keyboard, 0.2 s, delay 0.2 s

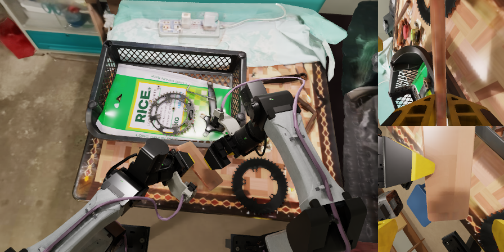R 98 692 194, -52 82 -23, 67 56 49, 92. L 14 749 190, 70 63 34, -50 77 -40, 9. Camera 868, 2 92 38, 100 -2 0

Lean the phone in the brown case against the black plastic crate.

R> d38 f1 w41 i5 e12 l6 x11 L> a28 r18 w2 k11 q8 j7 x9
